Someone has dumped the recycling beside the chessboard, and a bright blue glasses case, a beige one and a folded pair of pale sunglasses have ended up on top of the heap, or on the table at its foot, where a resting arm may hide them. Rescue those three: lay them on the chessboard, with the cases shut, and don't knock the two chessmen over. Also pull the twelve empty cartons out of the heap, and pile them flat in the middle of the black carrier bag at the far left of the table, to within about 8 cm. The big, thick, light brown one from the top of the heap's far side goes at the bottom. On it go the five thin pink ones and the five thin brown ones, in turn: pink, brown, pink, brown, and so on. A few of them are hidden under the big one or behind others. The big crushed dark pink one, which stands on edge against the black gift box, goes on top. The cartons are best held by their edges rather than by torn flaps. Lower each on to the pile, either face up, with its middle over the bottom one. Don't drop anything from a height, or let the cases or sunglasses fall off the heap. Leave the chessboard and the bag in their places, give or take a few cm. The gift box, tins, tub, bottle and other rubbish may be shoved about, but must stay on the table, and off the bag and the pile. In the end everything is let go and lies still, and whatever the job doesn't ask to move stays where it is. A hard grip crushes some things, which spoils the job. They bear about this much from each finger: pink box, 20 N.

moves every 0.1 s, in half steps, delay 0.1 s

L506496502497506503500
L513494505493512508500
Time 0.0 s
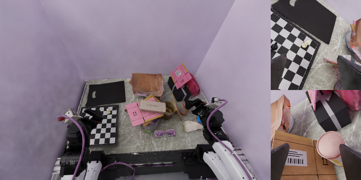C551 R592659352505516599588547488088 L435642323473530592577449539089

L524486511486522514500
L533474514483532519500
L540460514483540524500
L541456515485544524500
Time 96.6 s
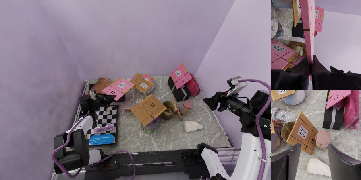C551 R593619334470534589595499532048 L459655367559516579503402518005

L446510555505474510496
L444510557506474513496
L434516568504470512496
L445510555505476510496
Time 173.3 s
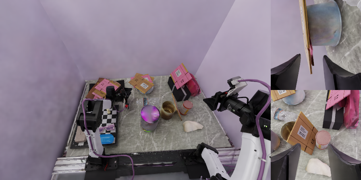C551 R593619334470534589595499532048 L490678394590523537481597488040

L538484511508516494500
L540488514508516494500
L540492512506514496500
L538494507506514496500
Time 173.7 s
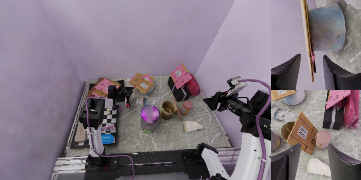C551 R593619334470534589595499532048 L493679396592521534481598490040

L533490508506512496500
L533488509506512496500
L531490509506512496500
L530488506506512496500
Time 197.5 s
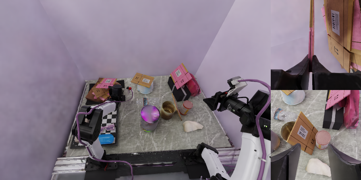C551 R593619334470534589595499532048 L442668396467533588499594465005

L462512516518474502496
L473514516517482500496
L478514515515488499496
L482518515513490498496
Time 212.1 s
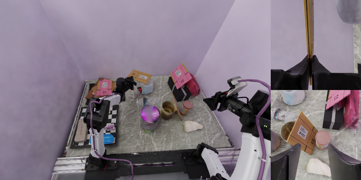C551 R593619334470534589595499532048 L487661416558518580490598484005

L408508489496480499496
L405500487499478497496
L430488494503482497496
L428480494505482498496
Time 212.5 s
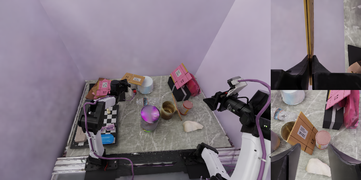C551 R593619334470534589595499532048 L474665412550524584490597478005

L425480495506480496496
L410484489504478495496
L427480495506482496496
L423478496506480494496
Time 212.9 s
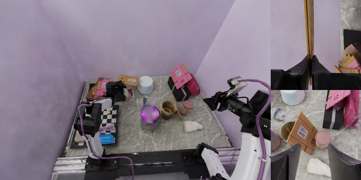C551 R593619334470534589595499532048 L463666410542526587492597475005

L424478494506480494496
L410484489506478494496
L427480495508482494496
L425478497508482494496
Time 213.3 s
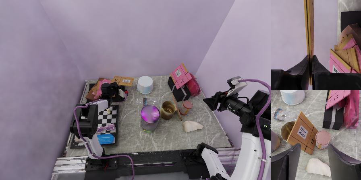C551 R593619334470534589595499532048 L452667407534528590495596473005

L425478497508482494496
L412480490508478496496
L427478495508482496496
L425478495508482496496
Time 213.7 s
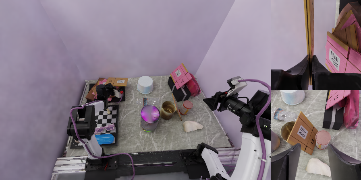C551 R593619334470534589595499532048 L440668405525529592498596471005

L425480495508482496496
L411486488506478496496
L427486491506482496496
L426490493506482496496
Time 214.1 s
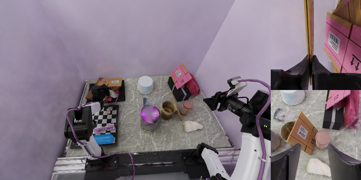C551 R593619334470534589595499532048 L429668403516529594501595470005

L428494494506482496496
L431496492506484496496
L436510494506484496496
L453518500508488496496
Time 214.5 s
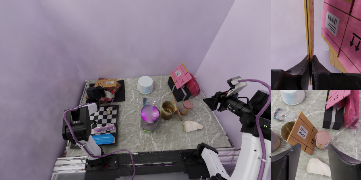C551 R593619334470534589595499532048 L420670400509531595504595469005

L475514506510494497496
L482524509507496498496
L485534512505496498496
L486540510505496498496
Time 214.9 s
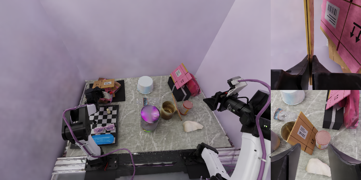C551 R593619334470534589595499532048 L418671400508529596504596471005

L488538511503496497496
L486528510505496498496
L488520511505498498496
L488520511507498498496
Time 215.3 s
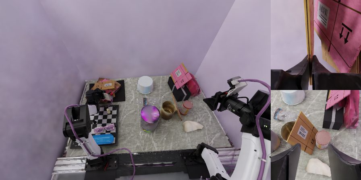C551 R593619334470534589595499532048 L418675400507529595504596471005

L488528509505498498496
L488532509
L488526509
L488516509
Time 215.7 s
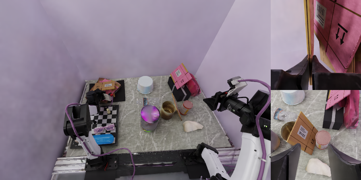C551 R593619334470534589595499532048 L418678400507529595504596471005

L490512509505498498496
L491512507
L491514507
L491516507
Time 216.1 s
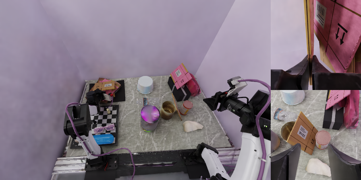C551 R593619334470534589595499532048 L417678400507528596504596472005

L491514507
L494506504
L497500503
hold
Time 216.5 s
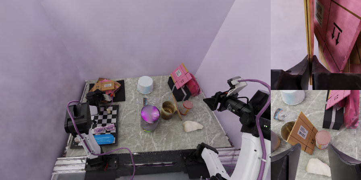C551 R593619334470534589595499532048 L416679400506526596505596473005

hold
hold
hold
R507502524495500507494 L501500503498500499536
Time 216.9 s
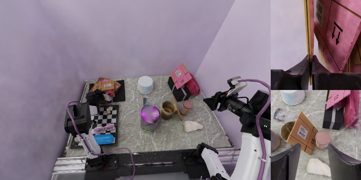C551 R593619334470534589595499532048 L416679400506526596505596473005

R511504546490500511494 L501502503498500499536
R518508574483500517487 L503502503494502500531
R520504592482502521487 L502500505490502503500
R520496598484504520488 L502496507485502505500
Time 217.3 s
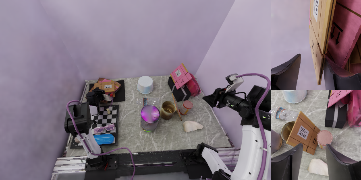C551 R595623343465541585594511533034 L416681400506529596506595471040

R515486567493506513494 L502490507490502505500
R513486564496506511500 L503490503484502509500
R513484566496506511500 L504490501480504510500
R515490584490504516500 L504490501473504512500
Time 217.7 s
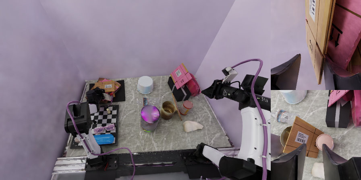C551 R598626353463545582593521530029 L416681402507534594505594465040

R512496574491504514500 L505492498477504511500
R513508570489504513500 L507490487477502511500
R510506567492504512500 L505488480478502514500
R512504581491504514500 L504486478476502513500
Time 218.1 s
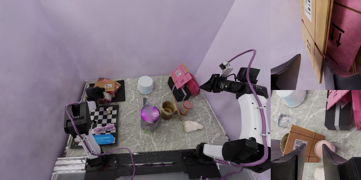C551 R600630364461550577591532526029 L415681403507544590502590456040

R509506569492504512500 L501486479481502512500
R510516567490504511500 L501480468486500510500
R508516567490504511500 L501476456490500509500
R511518578490504511500 L500470445493500508500
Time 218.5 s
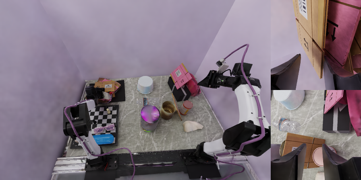C551 R603635375458553574589540522029 L415681400507551585500586448040

R507516564492502510500 L503472450495500507500
R507524564490504511500 L498474446497498503500
R507524564490504511500 L494474445498494499500
R509524575490504511500 L492474438499492496500
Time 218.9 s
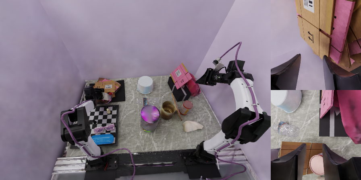C551 R606641385456556570587547517029 L415678395507552585500585448040

R504522561490502509500 L495476447499492496500
R501530558488502511500 L496464452502486488500
R501530558487502512500 L494456451504480478500
R499520551490502511500 L496464452502480477500
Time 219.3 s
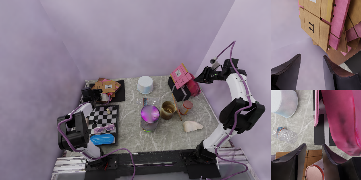C551 R608648395455558567585552513029 L415673389505551586507586449040

R494514530491500507500 L490454445504474472500
R488504504494500506500 L488452443503470467500
R484486497 L487452434503466463500
R485480499 L484448431504464459500
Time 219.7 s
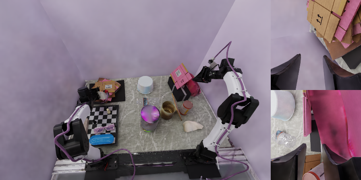C551 R609652399454560565583554509029 L413664384502547588525585454040

R485480499 L483448428505464457500
R485480499 L483450428505464455500
R488482498 L485452429503464455500
R491486497 L486450431506464453500
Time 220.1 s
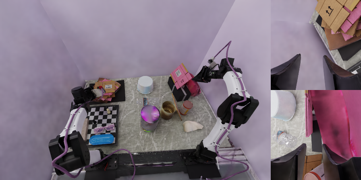C551 R608651399453560565583555510029 L410654375496543590548580464040

R495490496 L485444435508464454500
R497490497 L484432437512464455500
R499490497 L483422439513464456500
R499490497 L485418440515466457500
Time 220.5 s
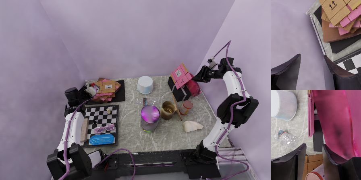C551 R608651399453560565583555509029 L408647367491541591570568476040

R499490497 L485420440515466457500
R499490497 L488426438515468457500
R500492500 L490428439516470455500
R500496500 L492428438516470455500
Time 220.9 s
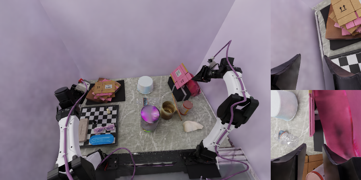C551 R608650398453559565583555510029 L404636359483536592584554494040

L494426439519472454500
L498424440520474454500
L501426439520476454500
L502430441520478456500
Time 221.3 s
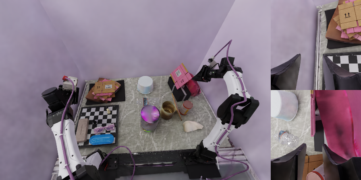C551 R607650399453559566583555510029 L400625351475532591593534513040

L507448456516484467500
L510456461514488471500
L510464465514490473500
L506460466513490475500
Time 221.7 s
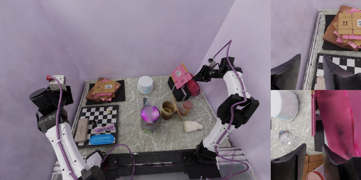C551 R607650399453559566583555510029 L399619345472530591596518524040

L506456470513490481500
L511458474512494485500
L512466477510496489500
L510470478510496491500
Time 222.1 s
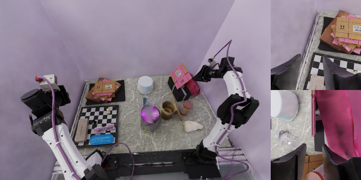C551 R607650399453559566583555510029 L398614342470529591595507530040

L509472480509496493500
L511470481509496493500
L509466480508496494500
L510470482507498498500
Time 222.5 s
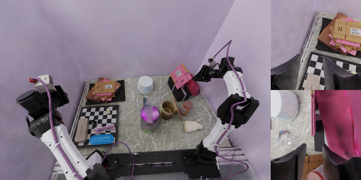C551 R607650399453559566583555510029 L398613340468528591594501533040

L511476487
L512484491
L509486493
L509486493
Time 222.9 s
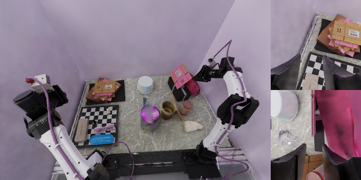C551 R607650399453559566583555510029 L398612339468528591594499533040

L509486493
L507486492
L506488494
L503492499
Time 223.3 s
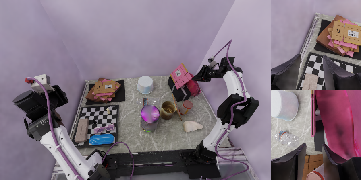C551 R607650399453559566583555510029 L399610338468526591594500533040

hold
hold
L497504501
L497504501
L497504501
L497504501
L497504501
L497504501
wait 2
R488508511
R478514520
R478514520
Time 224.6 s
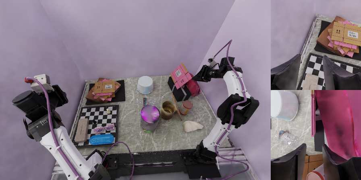C551 R607649399453559565583555510029 L399610338468526591594500533040

R476522525
R482528527
R487534529
R493536525496504499500
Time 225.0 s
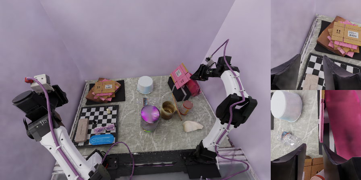C551 R602649401451557566582556513029 L399610338468526591594500533040

R496540524494504498500
R498538523494504498500
R496538522495504496500
R494534523497504497500
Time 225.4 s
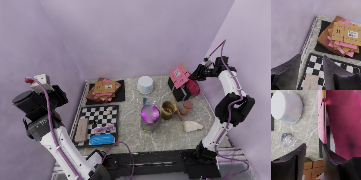C551 R601652403450558565582557512029 L399610338468526591594500533040

R493530525499504496500
R496528522499506496500
R502530520498506495500
R504532514495506496500
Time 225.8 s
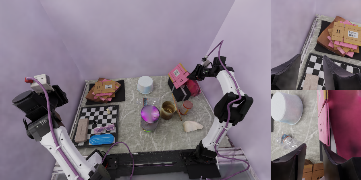C551 R600652405451557566582556513029 L399610338468526591594500533040

R505532510495504496500
R505530510494504498500
R505528510495504496500
R504526508496504499500
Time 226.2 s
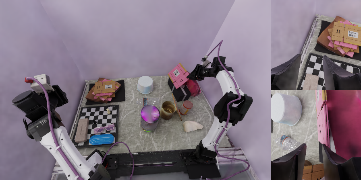C551 R600653405451558565582556512029 L399610338468526591594500533040

R502518505
R501508503
hold
hold
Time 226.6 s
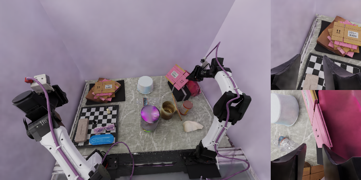C551 R600656406453559565583555510028 L399610338468526591594500533040

R500498500501500498472
R501498498500500500472
R501498498500500500481
hold
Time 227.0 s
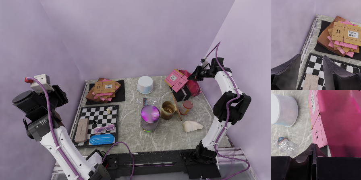C551 R600656406453559566583555510000 L399610338468526591594500533040

hold
hold
hold
hold
